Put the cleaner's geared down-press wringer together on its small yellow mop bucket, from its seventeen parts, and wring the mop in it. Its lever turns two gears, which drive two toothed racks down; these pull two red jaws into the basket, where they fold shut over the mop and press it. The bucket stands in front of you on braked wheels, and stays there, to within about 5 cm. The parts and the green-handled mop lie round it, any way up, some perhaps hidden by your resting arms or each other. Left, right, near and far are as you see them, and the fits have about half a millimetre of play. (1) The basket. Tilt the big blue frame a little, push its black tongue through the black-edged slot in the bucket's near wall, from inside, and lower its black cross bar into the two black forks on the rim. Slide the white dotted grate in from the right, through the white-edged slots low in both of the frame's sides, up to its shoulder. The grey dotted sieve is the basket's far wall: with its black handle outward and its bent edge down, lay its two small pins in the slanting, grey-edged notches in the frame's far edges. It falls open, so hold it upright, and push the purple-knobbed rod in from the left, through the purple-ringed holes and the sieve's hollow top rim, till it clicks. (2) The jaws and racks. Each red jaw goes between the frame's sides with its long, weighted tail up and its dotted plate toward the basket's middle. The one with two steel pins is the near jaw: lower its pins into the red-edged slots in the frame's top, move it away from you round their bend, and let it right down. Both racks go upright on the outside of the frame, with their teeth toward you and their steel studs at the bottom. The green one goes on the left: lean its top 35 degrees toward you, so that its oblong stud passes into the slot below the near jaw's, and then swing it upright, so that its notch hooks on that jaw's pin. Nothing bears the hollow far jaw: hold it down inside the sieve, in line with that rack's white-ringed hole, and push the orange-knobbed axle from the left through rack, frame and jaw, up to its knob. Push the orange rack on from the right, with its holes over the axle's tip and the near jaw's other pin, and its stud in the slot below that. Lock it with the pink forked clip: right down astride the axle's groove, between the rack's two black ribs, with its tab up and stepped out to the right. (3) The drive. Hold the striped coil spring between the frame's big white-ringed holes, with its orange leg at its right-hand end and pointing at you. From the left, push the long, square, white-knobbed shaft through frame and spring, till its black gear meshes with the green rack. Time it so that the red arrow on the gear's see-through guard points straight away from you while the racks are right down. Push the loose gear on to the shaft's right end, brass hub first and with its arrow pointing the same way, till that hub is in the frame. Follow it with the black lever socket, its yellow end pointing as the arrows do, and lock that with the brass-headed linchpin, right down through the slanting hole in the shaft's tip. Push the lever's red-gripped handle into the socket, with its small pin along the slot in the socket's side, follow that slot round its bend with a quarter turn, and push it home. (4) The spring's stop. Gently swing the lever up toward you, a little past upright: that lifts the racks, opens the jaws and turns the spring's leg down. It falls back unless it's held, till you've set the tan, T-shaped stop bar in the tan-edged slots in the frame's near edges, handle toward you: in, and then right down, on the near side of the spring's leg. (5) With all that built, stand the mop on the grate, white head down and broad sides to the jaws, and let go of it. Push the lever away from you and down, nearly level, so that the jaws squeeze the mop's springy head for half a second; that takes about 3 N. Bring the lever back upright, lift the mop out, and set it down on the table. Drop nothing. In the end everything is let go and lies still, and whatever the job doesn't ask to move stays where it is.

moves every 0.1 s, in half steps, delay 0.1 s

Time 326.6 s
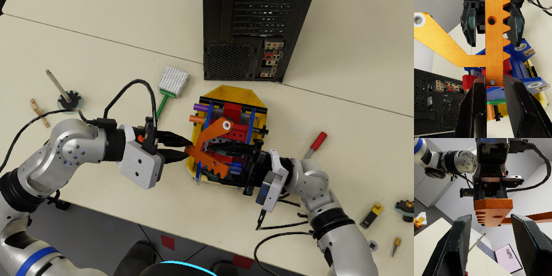C570 R498662301405471508526433569030e554672257 L493665306588546510474565428016e419666277

R498500501500500500478
R500500500500500500478
R500500500500500500478
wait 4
L501500498500500500514
L501500498500500500513
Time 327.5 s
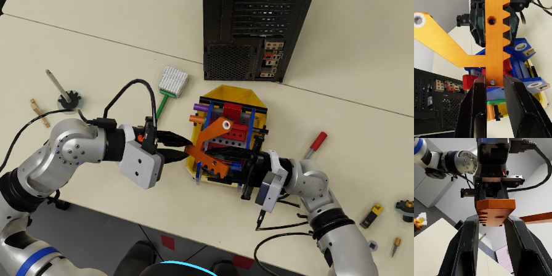C570 R498663301405470508526433570022e554672257 L493665306588546510474565428017e419665277

L500500500500498500510
hold
hold
hold
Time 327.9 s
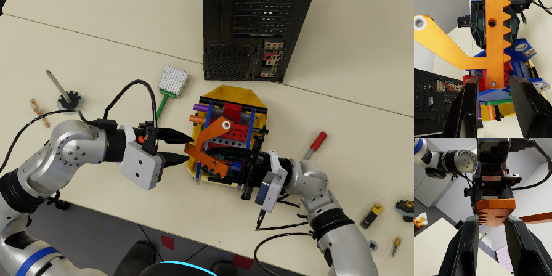C570 R498663301405471508526433570022e554672257 L493665305588546510475565428028e419665277

L487496498
L476490496
L474486495
L484486496
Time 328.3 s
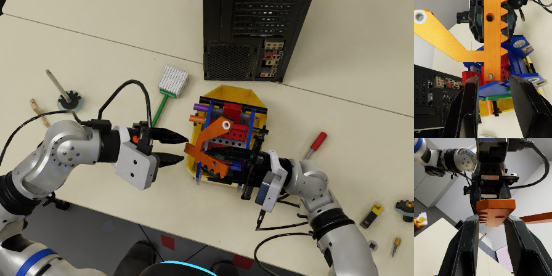C570 R498663301405471508526433570022e554672257 L490664305588546511475565428028e418665275

L487488498
L487490498
L485490498
L484490496
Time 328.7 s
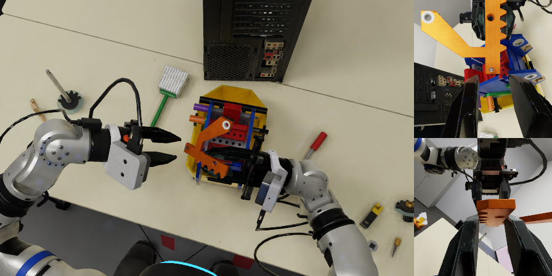C570 R498663301405471508526433570022e554672257 L488662305588546511475565428028e417664274

L484492496
L485492498
L491492498
L496496499
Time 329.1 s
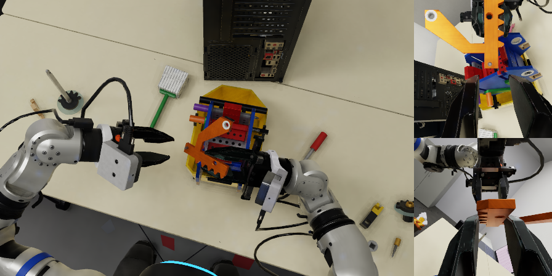C570 R498663301405471508526433570022e554672257 L485661305588546511475565428028e416663272

hold
hold
hold
L488500501491500496500
L476500503483498492500
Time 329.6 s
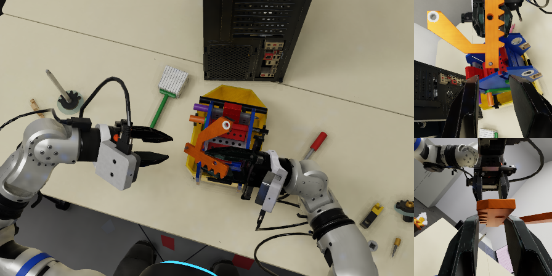C570 R498663301405471508526433570022e554672257 L485661305588546510475565428028e415664272

L480506510473496487494
L493512512466496483494
L502520516461494480500
L503532518457494481500
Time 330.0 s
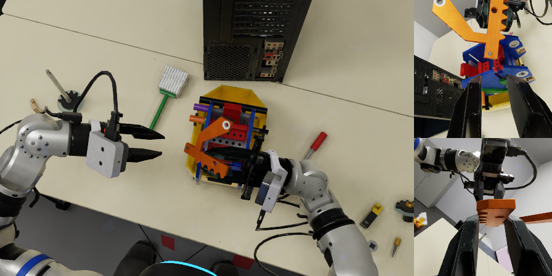C570 R498663301405470508526433570022e554672257 L482662306592540505482554418022e415666271

L505532517457492479500
L505530517457494479500
L505530517457494481500
L505530517457494481500
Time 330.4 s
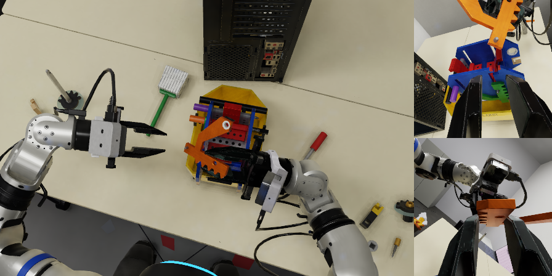C570 R498663301405470508526433570022e554672257 L482668310596529500491532406022e416672273

L505530517457494481500
L505530517457494481500
L505530517457494481500
L506530515457494481500
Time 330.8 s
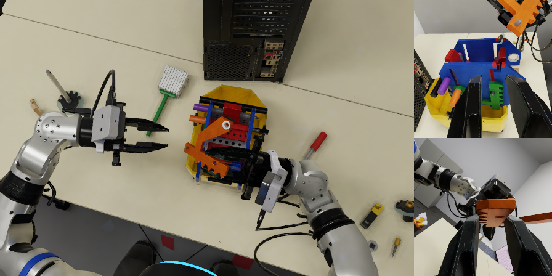C570 R498663301405470508526433570022e554672257 L483673313599517499498508400022e418677274

L506528515457494479500
L506528515457494479500
L506528515457494481500
L506528515457496481500
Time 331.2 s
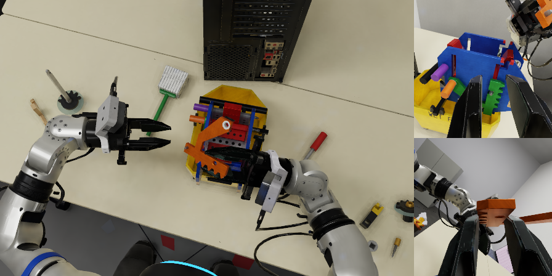C570 R498663301405470508526433570022e554672257 L483679317600505501502482402022e420682274

L506528515459496480500
L506528515459496479500
L508526514459496479500
L508528514457496479500
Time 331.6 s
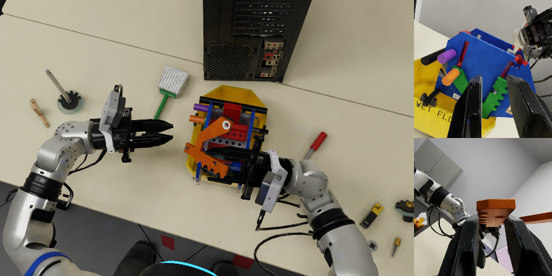C570 R498663301405470508526433570022e554672257 L484684320600493506502458410022e423687275

L508528514457496481500
L508526514457496481500
L508526514459496479500
L510526514459496479500
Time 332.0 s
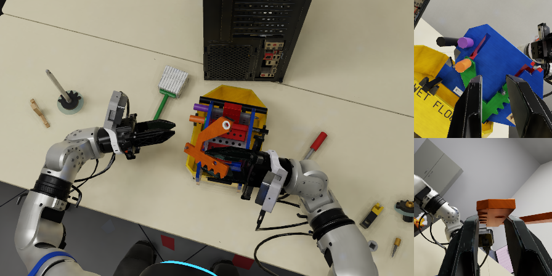C570 R498663301405470508526433570022e554672257 L484689324598484514500435424022e426691275

L510524512461496480500
L509520510464498483500
L510514506473500485500
L514508504480502489500
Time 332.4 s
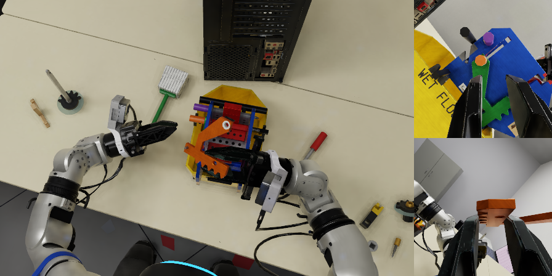C570 R498663301405470508526433570022e554672257 L485694327595478523495420440022e429694275

L520500503487502491500
L523498502490502494500
L525496501492504494500
L526494503491504492500
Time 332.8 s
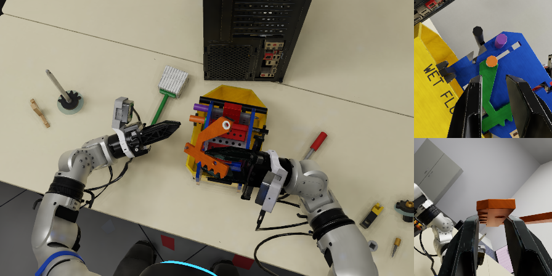C570 R498663301405470508526433570022e554672257 L486696328593476526493415448022e431695275

L521496500494504493500
L515496496497504497500
L512494492
L512492492
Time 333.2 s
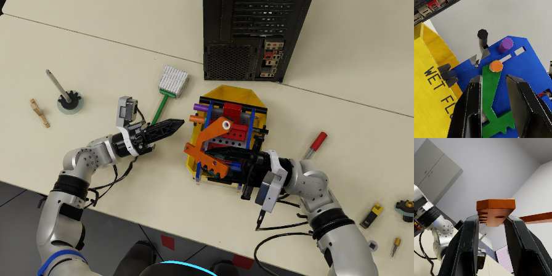C570 R498663301405470508526433570022e554672257 L488697330593475528492413451022e433696276

L512490490501506498500
L512492490501506498500
L510492493
L505496496
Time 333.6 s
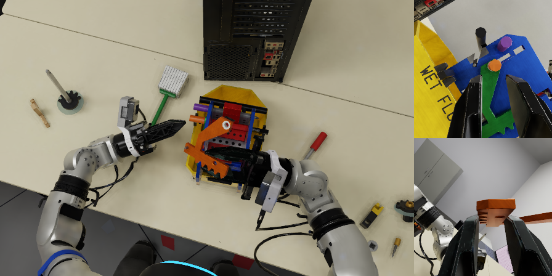C570 R498663301405470508526433570022e554672257 L488696329593475527491413451022e433696276

L503496497
hold
hold
hold
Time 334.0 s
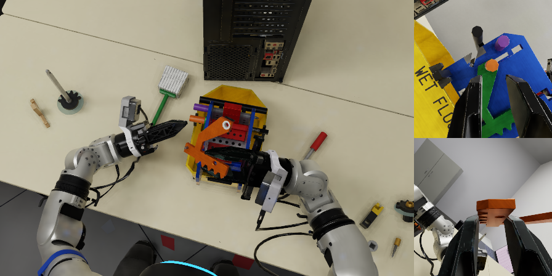C570 R498663301405470508526433570022e554672257 L489695329593474526490413451022e433696276

hold
L509500502
L520498505500498500500
L516498504
L514494506
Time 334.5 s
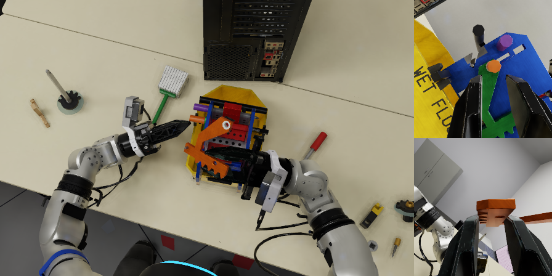C570 R498663301405470508526433570022e554672257 L491696329593474526490413452022e434696277

L512494507
L515494508
L515496508
L510498506
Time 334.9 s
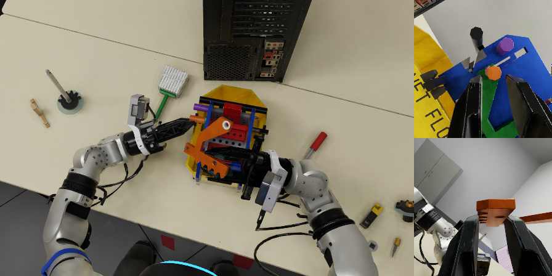C570 R498663301405470508526433570022e554672257 L494694329593474526489414451022e435696277

L510500506
L512498507
L510496506
L503500503
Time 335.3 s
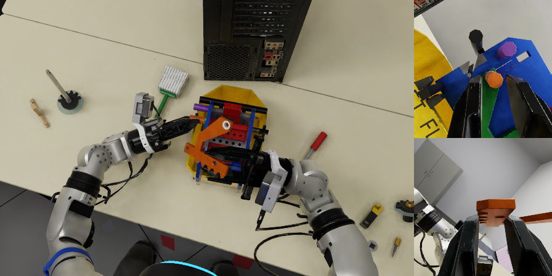C570 R498663301405470508526433570022e554672257 L496694330593474526489414451022e437696278

L501502502500498500478
L501500502500498500478
L500500500500498500489
L500500500500500500489
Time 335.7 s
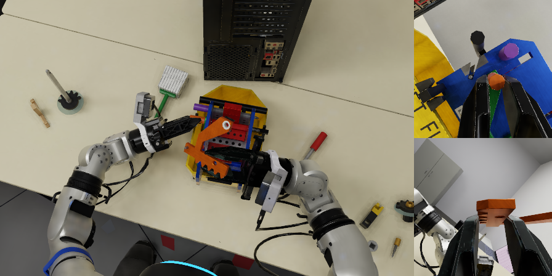C570 R498663301405470508526433570022e554672257 L496694330593474526490413451012e437696278

L500500500500500500489
hold
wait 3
R519496493496502493490 L502500501
R538492487494506485490 L504500501
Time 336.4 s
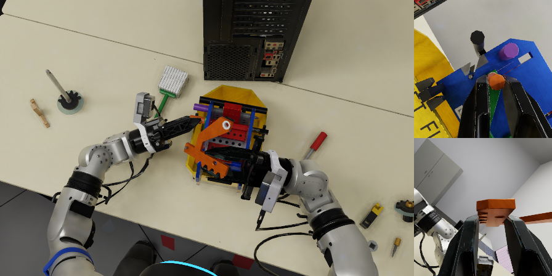C570 R498663301405471508526433570022e555671256 L496694330593474527490413451012e437696278

R543478477487510475490
R537470471481510468490
R529466465477510463490
R528470465475510463490
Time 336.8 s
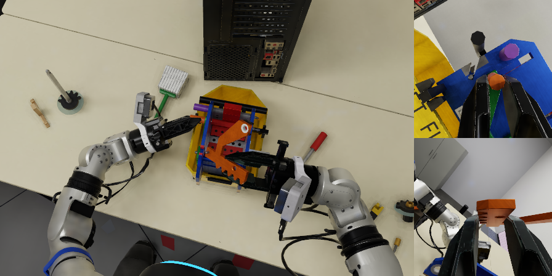C570 R506657297402488516520433571022e561661247 L496694330593474527490413451012e437696278

R534472467473512462490
R541474468473512462490
R555484468476508465490
R568496468477504469490
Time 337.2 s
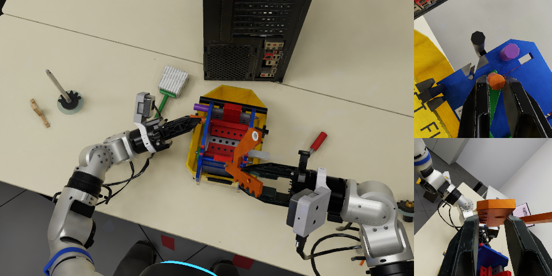C570 R512650290403515521508438578022e563650235 L496694330593474527490413451012e437697278

R557502482484504480490
R543528504480508487490
R533556522474508489490
R533568528472510489490
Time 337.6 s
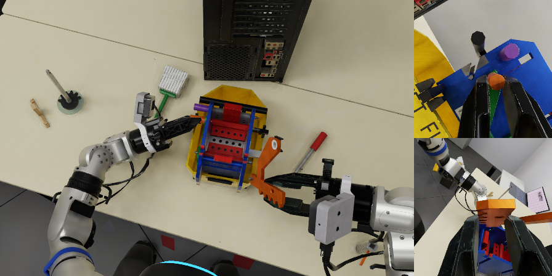C570 R520652287406529520501446584022e563649232 L496694330593474527490413451012e437697278

R526578534470514488490
R519580538467516486490
R512574536470516488490
R513574538470516488490
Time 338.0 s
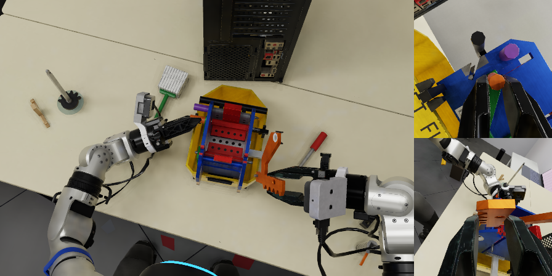C570 R523663292409538519502460592022e563650237 L496694330593474527490413451012e437697278

R511578538468518488490
R510572537472516489490
R512574536471518487490
R511578538470518488490
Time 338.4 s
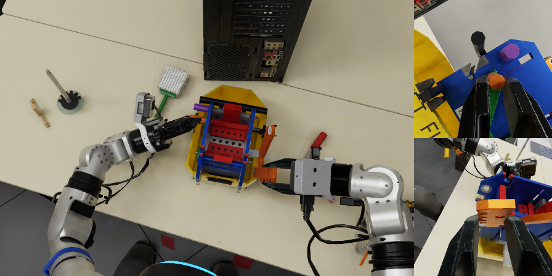C570 R522675298413546518507476597022e562652243 L496694330593474527490413451012e437697278

R510574535470516488490e491526536
R513570532474516489490
R512558528480514489490
R510548526485512492490
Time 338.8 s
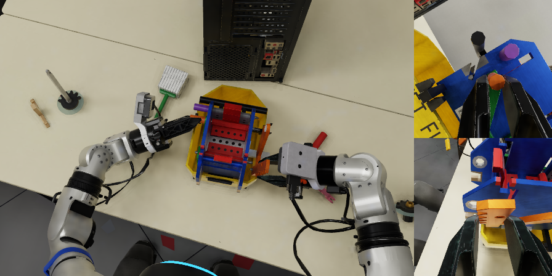C570 R522687304417554516513492599022e560656249 L496694330593474527490413451012e437697278

R510544520485510492490
R512532511490508493490
R512528505495506495490
R509528502497504497490
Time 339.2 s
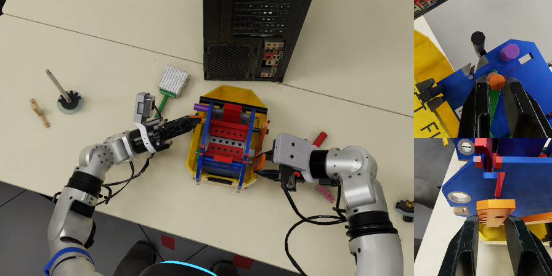C570 R522693307419557515517498599022e558658253 L496694330593474527490413451012e437697278

R507530502
R504526501
R506524500
R506524500
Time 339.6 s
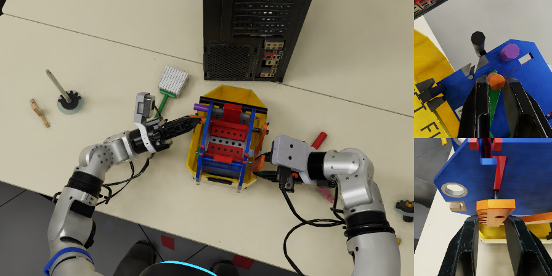C570 R522696307419557516518498598022e558660254 L496694330593474527490413451012e437697278

R504524499
R506520500
R506514498
R506510498
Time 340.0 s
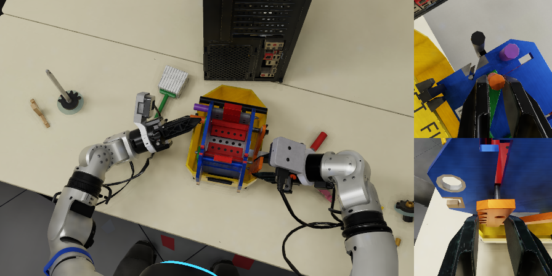C570 R521699307419557516518498598022e558661254 L496694330593474527490413451012e437697278

R508508498
R508508498
R508508498
R506506498
R506504500
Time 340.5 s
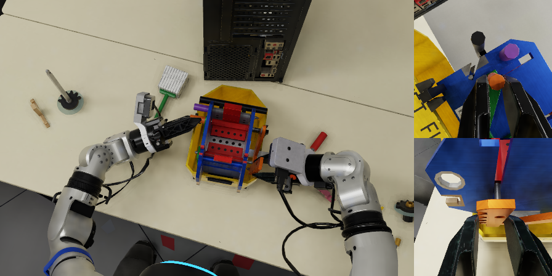C570 R522699307420558516518498598022e558661254 L496694330593474527490413451012e437697278

R504502499
hold
hold
hold
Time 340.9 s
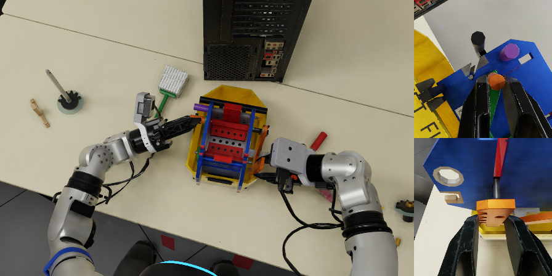C570 R522700307420558516519498598022e558661254 L496694330593474527490413451012e437697278

hold
R498502499499500496490
R495502497498500494490
R496502499
hold
R497498503499502496490
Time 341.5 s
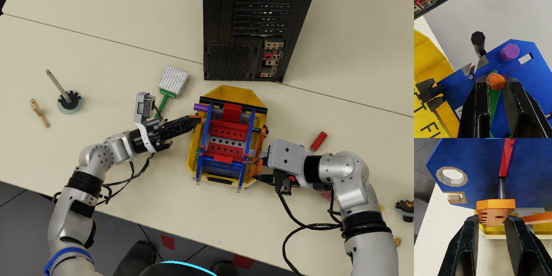C570 R522700306422560515518499598022e558661254 L496694330593474527490413451012e437697278

R493498504500502492490
R490498503499500490490
R492500502497500490490
R492500502497500490490
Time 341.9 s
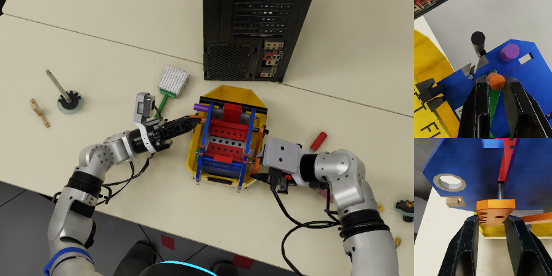C570 R521700307424564515519499598022e558659254 L496694330593474527490413451012e437697278

R488500503497500488490
R490502501498500492490
R494502500
R496500499
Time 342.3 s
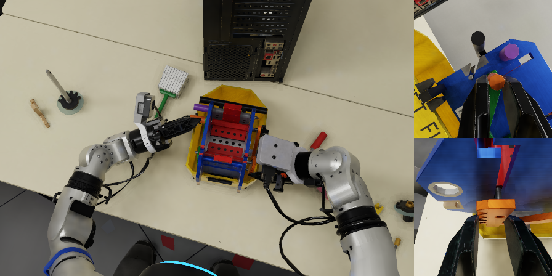C570 R520700307428568515520499598022e557658255 L496694330593474527490413451012e437697278

hold
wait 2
R496498501501498498490
R494498500
R494496500
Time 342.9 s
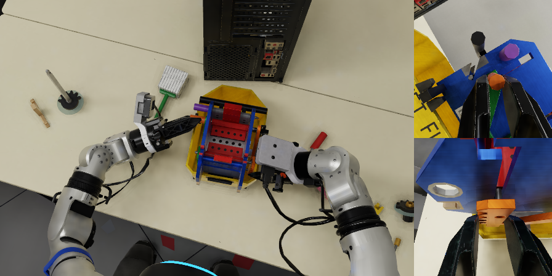C570 R520700307429568515520499598022e557658255 L496694330593474527490413451012e437697278

R492496500
R490496501
R490494501
R488496501
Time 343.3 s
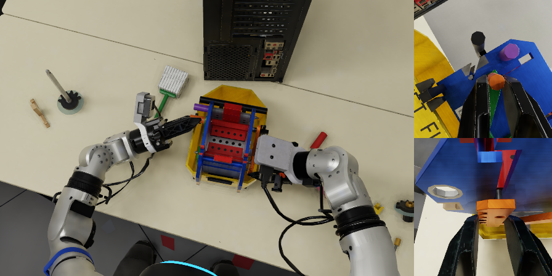C570 R520700307429569516520499598022e557657255 L496694330593474527490413451012e437697278

R486496502
R482494503
R482496503
R486496502
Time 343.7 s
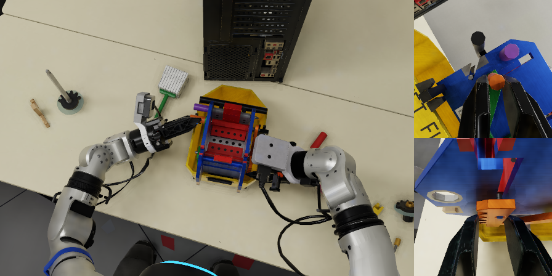C570 R519700307430569515520499598022e557657255 L496694331593474527490413451012e437697278

R490494501
R490494501
R490496501
R490494501
R490494501
R490496501
R490496501
R492496500
R496496499
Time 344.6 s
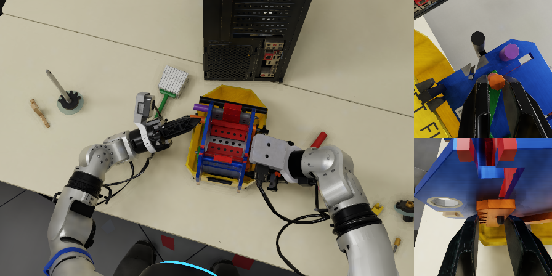C570 R518700308429569515520499598022e556657255 L496694331593474527490413451012e437697278

R496496501
R496496499
R496496501
R496496499
R496496501
R496496499
R496496501
R496496499
R496496501
R498498501500498500490
R500498500501498498490
R498498501
hold
R494498502
R494498502
